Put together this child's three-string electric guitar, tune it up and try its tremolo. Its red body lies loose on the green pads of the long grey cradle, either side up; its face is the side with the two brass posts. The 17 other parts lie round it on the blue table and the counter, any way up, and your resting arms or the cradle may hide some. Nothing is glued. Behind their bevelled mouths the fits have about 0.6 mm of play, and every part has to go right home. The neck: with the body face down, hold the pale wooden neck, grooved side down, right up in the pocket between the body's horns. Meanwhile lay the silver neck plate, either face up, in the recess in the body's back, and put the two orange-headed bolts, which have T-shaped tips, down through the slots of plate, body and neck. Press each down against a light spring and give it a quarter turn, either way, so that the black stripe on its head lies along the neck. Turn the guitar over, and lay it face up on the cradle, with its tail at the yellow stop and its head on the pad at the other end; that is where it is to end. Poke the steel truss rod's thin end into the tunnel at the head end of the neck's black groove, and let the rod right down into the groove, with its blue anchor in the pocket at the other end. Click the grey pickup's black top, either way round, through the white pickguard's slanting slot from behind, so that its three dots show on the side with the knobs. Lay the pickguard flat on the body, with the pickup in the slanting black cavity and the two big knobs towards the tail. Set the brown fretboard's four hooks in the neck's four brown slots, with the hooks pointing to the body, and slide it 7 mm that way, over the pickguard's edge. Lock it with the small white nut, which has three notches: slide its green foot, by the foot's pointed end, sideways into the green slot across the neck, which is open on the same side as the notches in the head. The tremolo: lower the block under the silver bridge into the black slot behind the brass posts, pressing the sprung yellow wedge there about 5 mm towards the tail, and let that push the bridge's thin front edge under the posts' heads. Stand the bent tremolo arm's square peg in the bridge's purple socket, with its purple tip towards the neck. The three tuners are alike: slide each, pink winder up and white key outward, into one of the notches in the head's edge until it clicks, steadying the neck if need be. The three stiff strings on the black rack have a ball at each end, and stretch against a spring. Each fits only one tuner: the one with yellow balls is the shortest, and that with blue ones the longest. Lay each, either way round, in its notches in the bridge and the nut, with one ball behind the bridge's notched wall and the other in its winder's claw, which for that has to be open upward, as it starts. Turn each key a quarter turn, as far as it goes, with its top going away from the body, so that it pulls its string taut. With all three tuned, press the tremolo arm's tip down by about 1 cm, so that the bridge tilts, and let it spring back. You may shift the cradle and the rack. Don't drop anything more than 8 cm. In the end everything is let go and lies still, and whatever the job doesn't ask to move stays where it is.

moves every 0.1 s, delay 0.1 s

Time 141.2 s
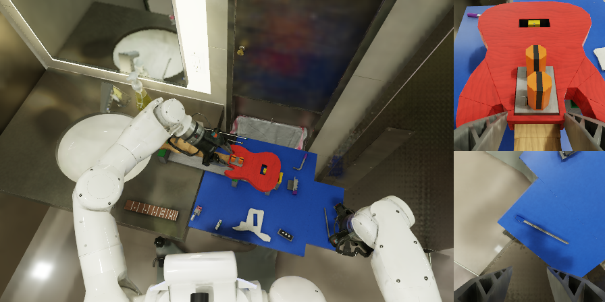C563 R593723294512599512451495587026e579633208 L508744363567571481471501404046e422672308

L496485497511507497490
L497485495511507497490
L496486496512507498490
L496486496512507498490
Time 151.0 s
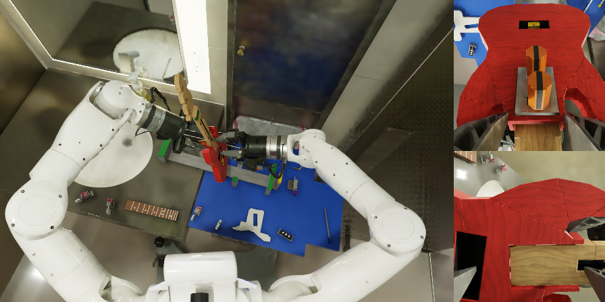C563 R496708358404523515477403504081e598664281 L490700359580560492508501600046e403650291

R496500500
R498500499
hold
hold
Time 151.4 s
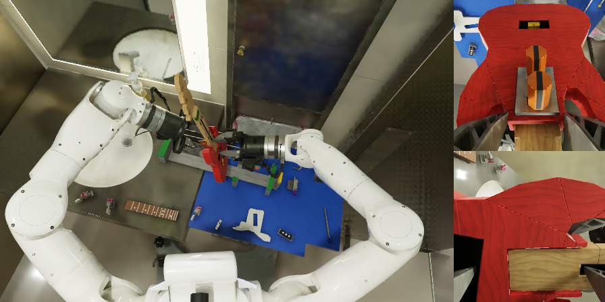C563 R494708359404523515477403505081e597664281 L490700359580560492508501600046e403650291

R500500499500499500460
R500500499500499500460
R500500500500500500460
R500500500500500500460
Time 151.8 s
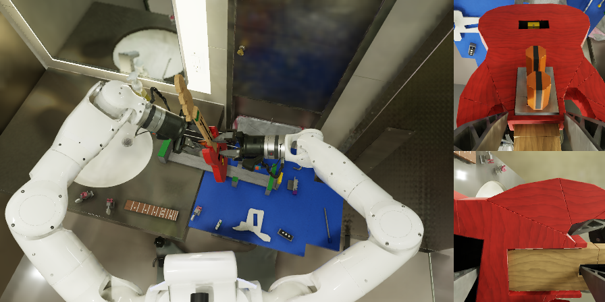C563 R494708358404523514477403504075e597664282 L490700359580560493508501600046e403650291

R500500499500500499460
hold
hold
hold
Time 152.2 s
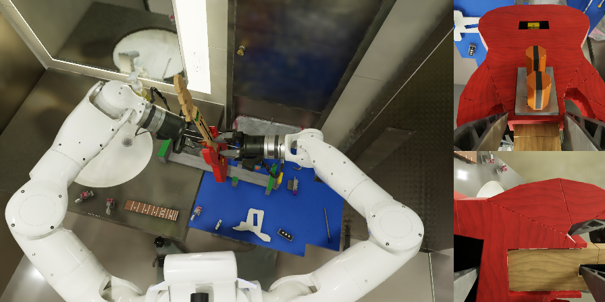C563 R494708358404524514477403504075e597663281 L490700359580560492508501600046e403650291

hold
L500500500500500500514
hold
hold
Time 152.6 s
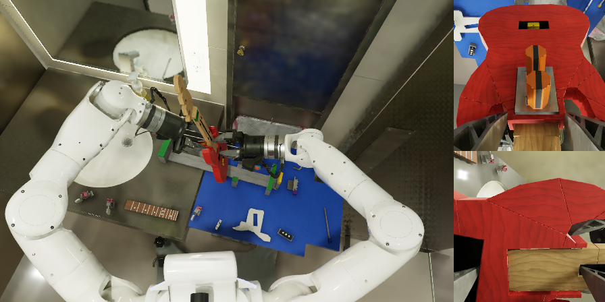C563 R494709358404525514476403505075e597663281 L491699359580560493508501600052e403650291

R500496502 L499501500500500501492
R500496502 L499501500500500501491
R500496502 L499501500499500500494
R499497501 L499502500
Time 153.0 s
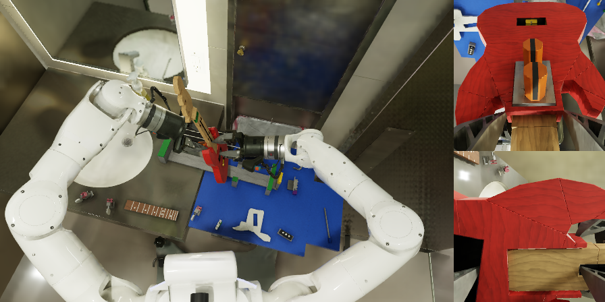C563 R494709358404525514476403505075e597663281 L491699359580560493508501600050e403650290

R499498501
hold
L491494500500500500504
L482487501
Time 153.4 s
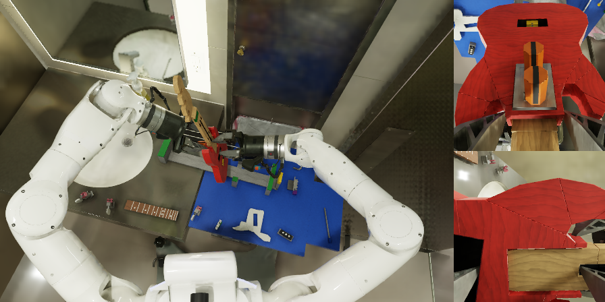C563 R494708358404524514476403504075e597663281 L490699359580560492509502600050e403650291

L477482504501500500508
L477482505501500500506
L486489504
L495496503
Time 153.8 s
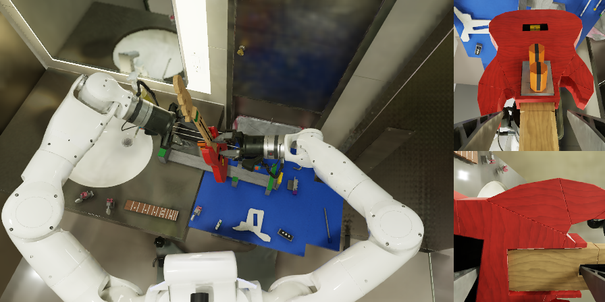C563 R494708358404524514476403505075e597663282 L482693359580560492509502600058e402650289

hold
hold
L487494501499498502500
L474488501497496504500
L474492501496493506500
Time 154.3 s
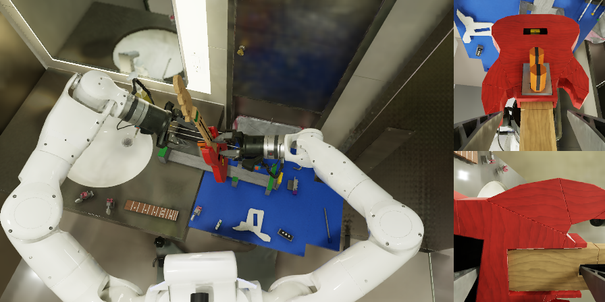C563 R494708358404524514476403505075e597663282 L478692359578562492508503600058e402649288

L478501500496491507500
L482506497495491508500
L484506496495490508500
R503503500499500495490 L485507496495490508500
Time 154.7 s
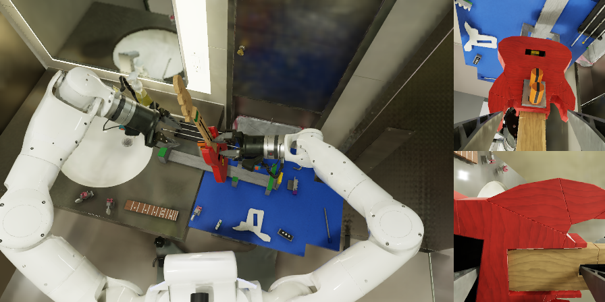C563 R494708358404524514476403505075e597663281 L469692359572569498494510599058e400646284

R506507500497500490490 L484508496496490508500
R507509500497501487490 L485508496496490508500
R507509500498501486490 L486508495496490507500
R507508500498501486490 L486508496496490507500
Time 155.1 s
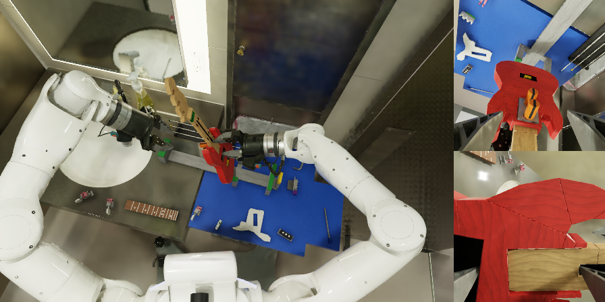C563 R496711359409538514463407508075e595658281 L463695358564577503477515596058e398642278

R507508500497501487490 L485508496496489507500
R508509500497501487490 L485508496497489507500
R508510500497501486490 L485509495497489507500
R509510500498501486490 L486509495497489507500
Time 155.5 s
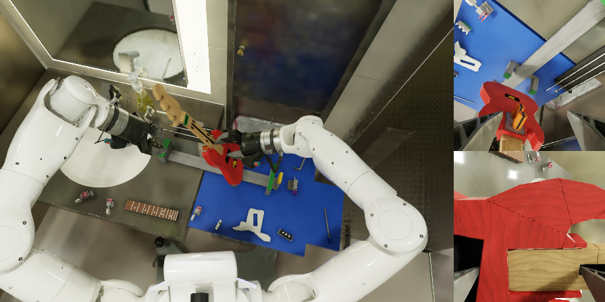C563 R499714359417555513447416512075e591650281 L456698357555583509460517590058e396639273

R509510501498501486490 L486508495498489507500e502488485
R509511502498501486490 L486507495498489506500e503487484
R509511502498501486490 L484508495498488506500
R510512502498502487490e487491504 L485509495499488506500
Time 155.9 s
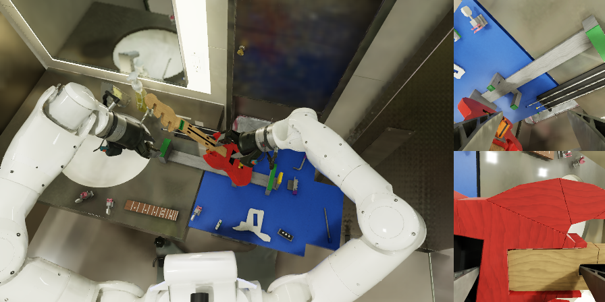C563 R501717359430570512432429515075e584643282 L450702355544589514444515581058e396636268

R510513502498502486490e488493504 L486509495499488506500
R509514501497502486490 L487508495499488505500e508485484
R508514501497501487490 L486508495499488505500e512482483
R511515502498502486490 L483509495500488506500
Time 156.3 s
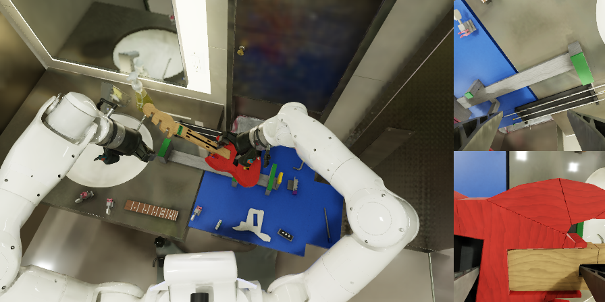C563 R504722359444582511420443519075e578638283 L444705354534592521429511569058e397633262

R512516502498502486490 L484510494500488505500
R511517501498502486490e484496508 L486509494500488504500e512486484
R511518502498502486490e485498509 L486508495501487504500e521480484
R510519500498502486490 L483508495502487505500
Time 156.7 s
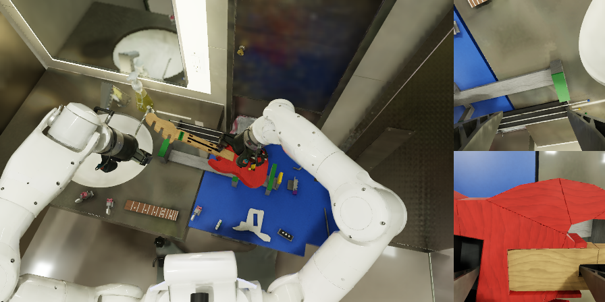C563 R507728360461592510411460522075e570635286 L438708352523594526417505555058e401628256

R510519501498502486490 L483510494501487505500
R512519501498502486490 L485509495501488504500e530481487
R513520501498502485490 L485509495502488504500e537479488
R512520501498502485490 L482509495503487504500
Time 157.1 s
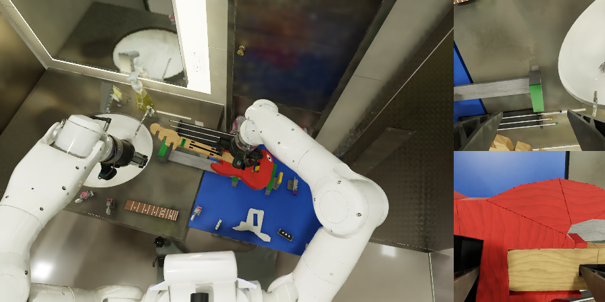C563 R510735360479597509406477525075e561634290 L431712351512594532408499538058e410621251

R512519501498502486490 L483510494502487504500
R510512501499501491490 L491506495501492502500
R510511501499501492490 L492505496501494502500e521493496
R511512501499502490490 L491505498502493502500e525492496
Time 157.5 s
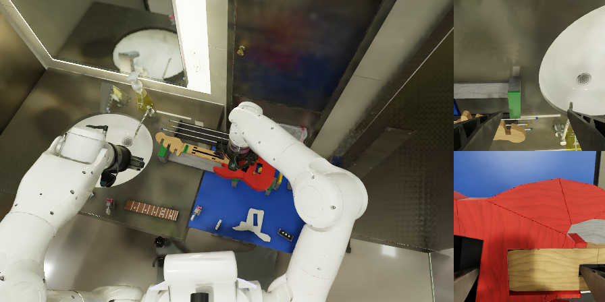C563 R512741360493600507404492527075e552635293 L426714350503593537403493524058e419617248

R510512500499501490490 L491506497502492502500
R509507500499501494490e495505505 L494504497501495501500
R508503501500501497490e502504503 L495503497501497501500
R506502501 L494503498502496501500
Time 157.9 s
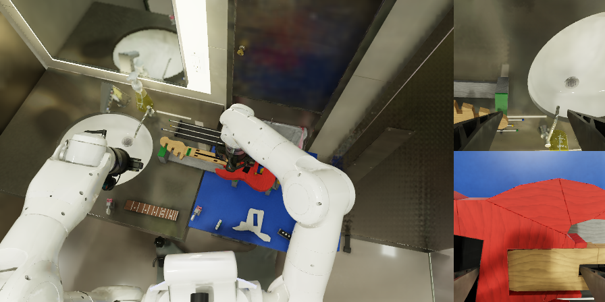C563 R513744360502600506404500528075e548636295 L423716349497592539402491515058e426615247

R506501500 L495504497502495501500
R506502500 L495504497501495501500
R506501500 L495503498501495501500
R505501500 L496502499501497500500
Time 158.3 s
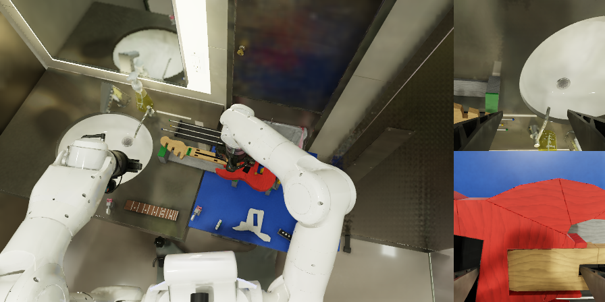C563 R513744360503600506404501528075e548636295 L421717349493591541401489508058e428614246

R504501500 L498502498
R502500500 Le505499500
Le506499500
hold
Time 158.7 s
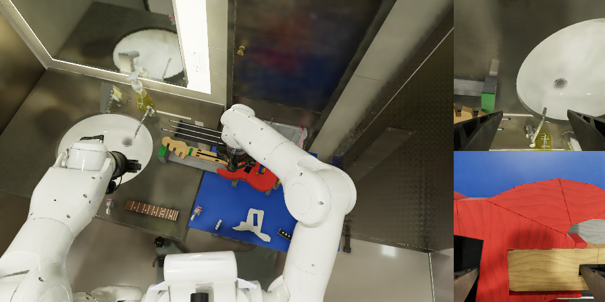C563 R514744360504600506404502529075e548636295 L420717348493591542401489506058e430614245

hold
hold
R501505501
R501509501
R501509501
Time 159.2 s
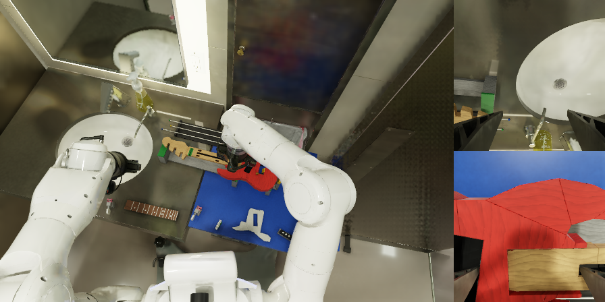C563 R515745360504600507404502529075e548637295 L420718348493591541401489506058e430614245

R502507500
R502507500500500501490
R502507500
R504505499
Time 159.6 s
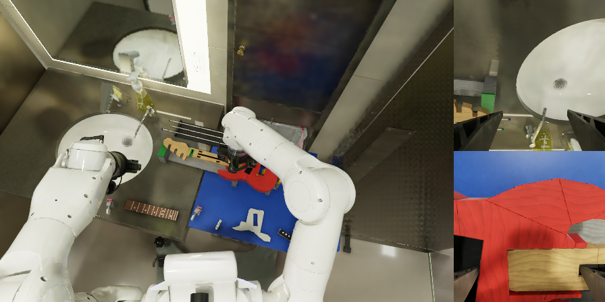C563 R515748360503600507404501529075e549638296 L420718348493591541401489506058e430614246

R505503498
R504503498
R502503499
R502503500
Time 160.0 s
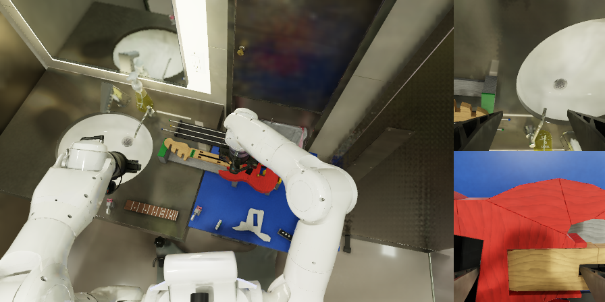C563 R516749360502600507404500529075e550638296 L420718348493591541401489506058e430614246

R502502500
R502502499
R502502499
R502502499
R501501499
R501501499
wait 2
R501501500500499500514
R501501500500499500509
R500500499500500500506
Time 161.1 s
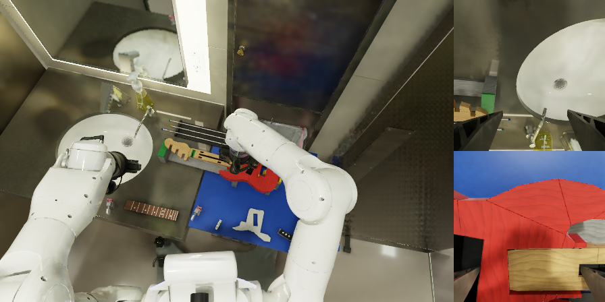C563 R517750360503600507404501528079e550638297 L420718348493591541401489506058e430614246

R497499499
R497499500
R498499501
R498499501
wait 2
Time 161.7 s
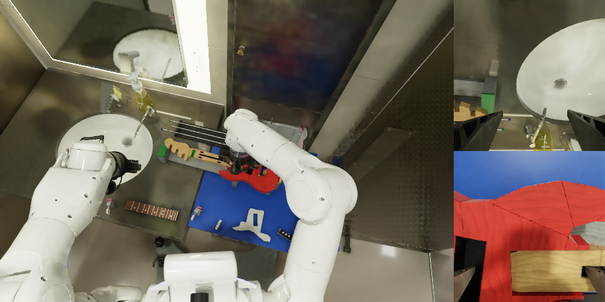C563 R517750360503600507404501528083e550638296 L420718348493591541401489506058e430614246

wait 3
R500488499
R500476497
R509478492500509501494
R517487487500517501494
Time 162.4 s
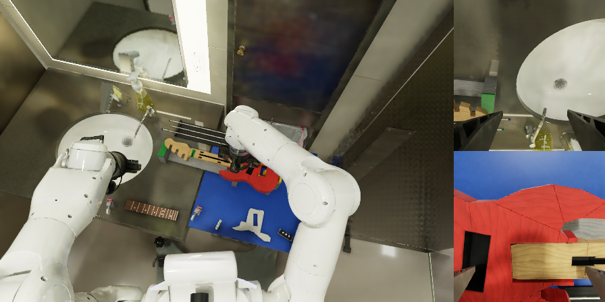C563 R516744359502600507405500531082e551636294 L420718348493591541401489506058e430614246

R523496483500519500491
R522499482500519501494
R522501482499519501491
R522501482499519500494
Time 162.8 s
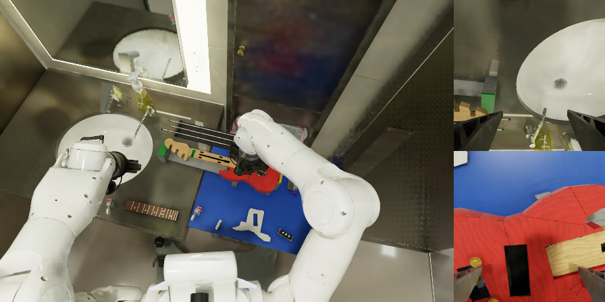C563 R524742353501600507417497555071e557631288 L420718348493591541401489506058e430614246

R522501482499519500491
R522500482499519501493e519497487
R522500482499519501491e520498486
R520501482499519501494
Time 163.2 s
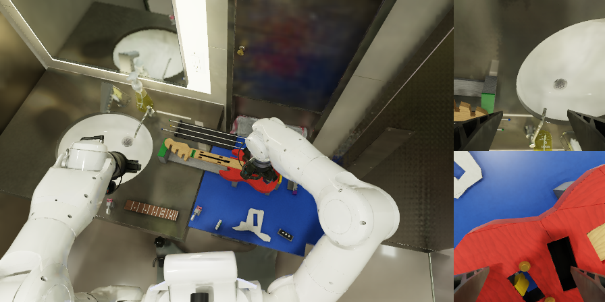C563 R532742347502600506436497576060e563629283 L420718348493591541401489506058e430614246

R521501482499519500491
R521501482499519500493
R520501483500519501492
R520502483500519501495
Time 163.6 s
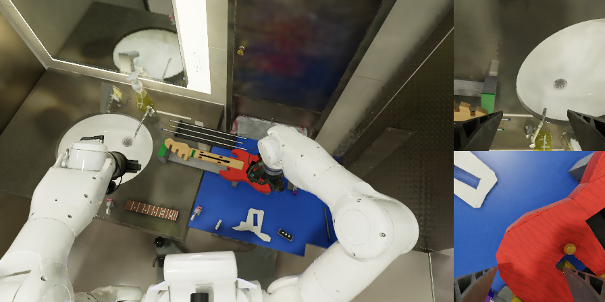C563 R541742340502600504460497591049e568628277 L420718348493591541401489506058e430614246

R521502482499520501493
R520503482499520501495
R520503483500519501493e519503484
R520503482500519500495e519504483
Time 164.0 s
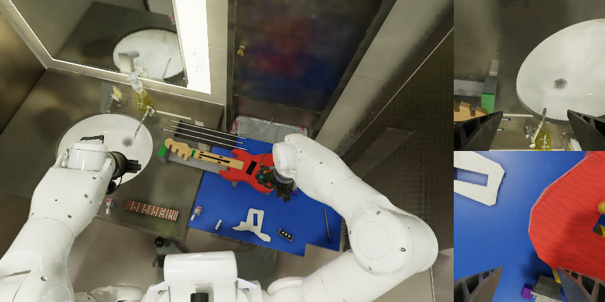C563 R549743334501600504487496599040e574627270 L420718348493591541401489506058e430614246

R519504482499519501494
R519504483499519501500
R520504483499519501500
R520504482499519501500
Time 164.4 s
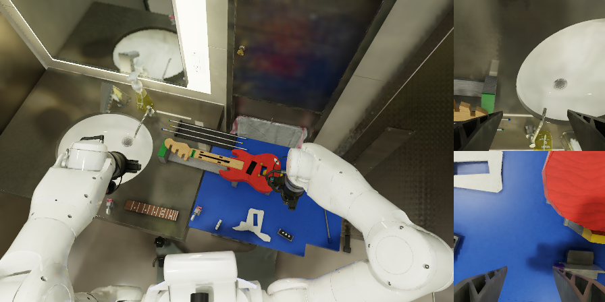C563 R557744328501600503516497599034e581628264 L420718348493591541401489506058e430614246

R520505482499519500495
R519505483500519500495
R519506483500519501500
R519506482499519501500
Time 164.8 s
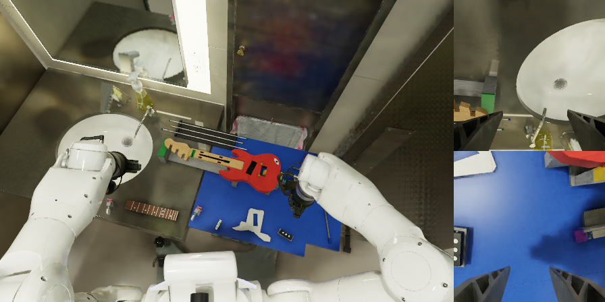C563 R565746321501600502543497590029e586630256 L420718348493591541401489506058e430614246

R519506482499520500500
R519506483499520500500
R519507482499519501500
R519507482499519501500e492491489
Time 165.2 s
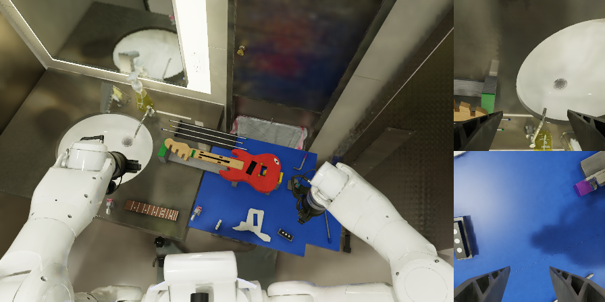C563 R573748315501600501567498574029e589631250 L420718348493591541401489506058e430614246

R519508482499519500500e486486493
R522507483499519499500
R520508482499519500500
R520508482499519500500e489491497
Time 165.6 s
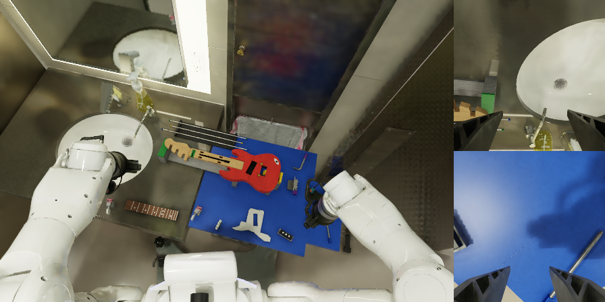C563 R581751308501600501585499553029e587629246 L420718348493591541401489506058e430614246

R519508481499519501500e485488501
R522508481498519500500
R519508482498518500500
R516506486499515499500
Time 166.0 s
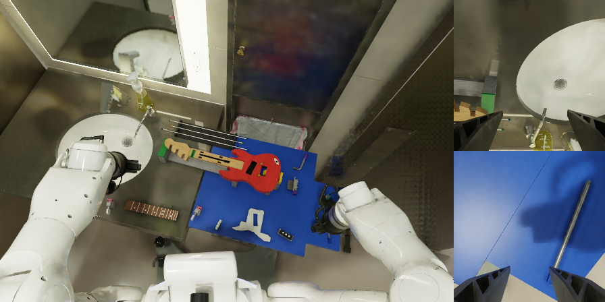C563 R589754302499600500596501528029e584626245 L420718348493591541401489506058e430614246

R513504489499512499500e490493505
R507502493500506500500e489493508
R506503493499505500500
R506503492499507500500
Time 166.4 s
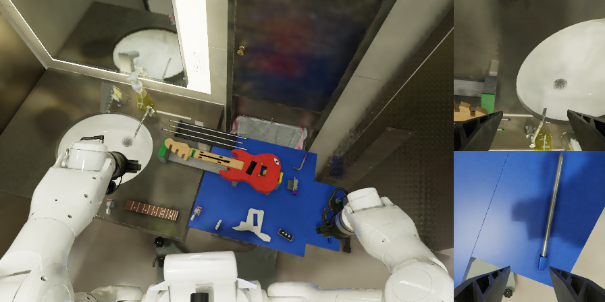C563 R593755299500600500599500514029e581625246 L420718348493591541401489506058e430614246

R507503493499506500500
R506502494499505500500
R505502495500505500500
R505503494500505500500e495497505
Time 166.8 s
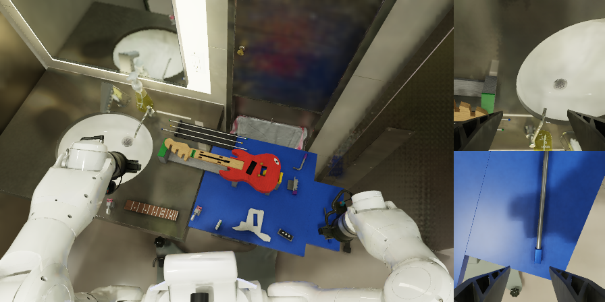C563 R596756297500600499600500505029e581624246 L420718348493591541401489506058e430614246

R505502495499505500500e495497506
R503502494499503500500
R502501497
R500501498
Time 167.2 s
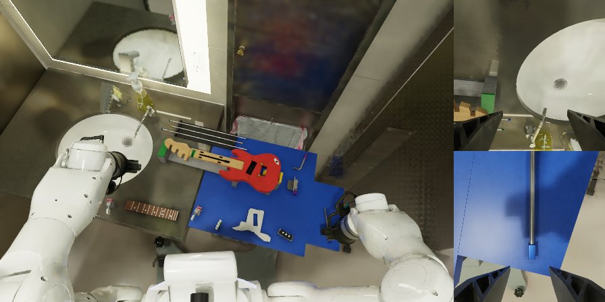C563 R597757295500600499600500500029e580624247 L420718348493591541401489506058e430614246

hold
hold
R501510498
R502517498
R501518497
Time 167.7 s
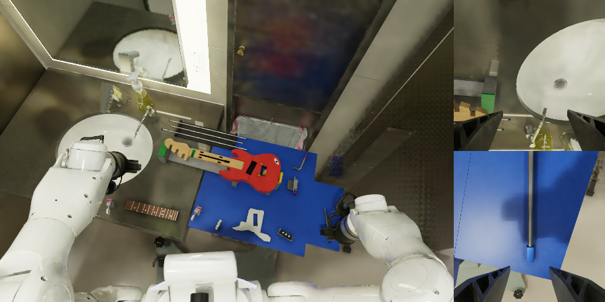C563 R598759295500600500600500500029e581625248 L420718348493591541401489506058e430614246

R501514498
R501512499
R501510499
R500507499
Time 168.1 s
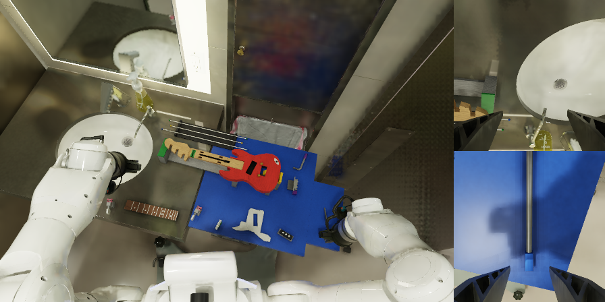C563 R598765295500600499600500500029e584627250 L420718348493591541401489506058e430614246

R500506500
R500507500
R500507500
R500507499
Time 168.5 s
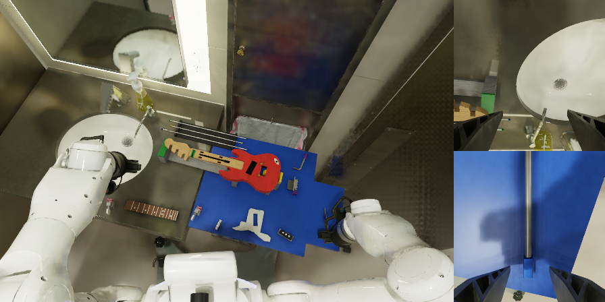C563 R598767295500600499600500500029e586629252 L420718348493591541401489506058e430614246

R500505500
R500503500
hold
hold
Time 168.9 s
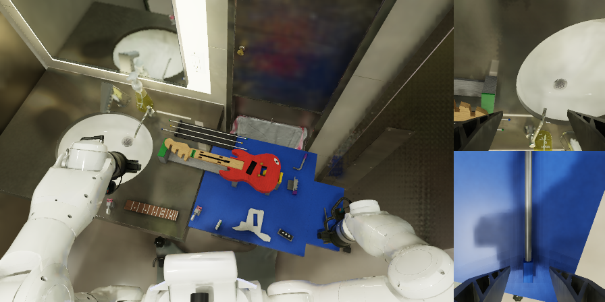C563 R598769295500600499600500500029e587630253 L420718348493591541401489506058e430614246

hold
R500500500499501500471
R500500500499501500471
R500500499500500500486
R500500499500500500494
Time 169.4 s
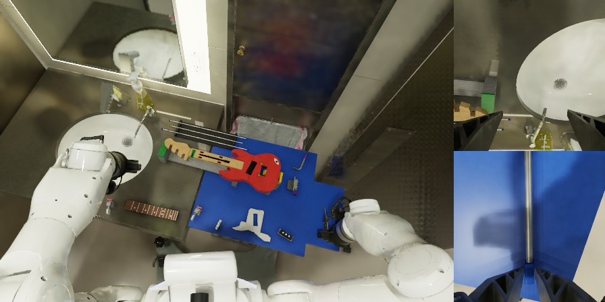C563 R598769295500600499600500499007e587630253 L420718348493591541401489506058e430614246

R499500499500500500494
R499500499500500500494
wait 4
R497484502500499500494
R494469505499498500494
R487470515500494499494
